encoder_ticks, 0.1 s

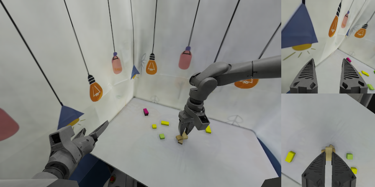R joints 44 -63 -132 -117 -22 43 58, 239 -235 69, -1 1 -100, -13 99 1, 26. L joints 141 -17 -9 -167 -16 32 -12, 213 256 171, 93 -1 -38, 11 -95 30, 119. Base. Camera -117 24 588, 84 0 -55, -1 -100 -1
2545,1331,544,715,1793,2532,2703,26,3649,1853,1942,147,1866,2408,1916,119,0,0,2048

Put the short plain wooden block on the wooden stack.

2541,1334,544,718,1785,2529,2697,13,3649,1853,1942,147,1866,2408,1916,119,0,0,2048
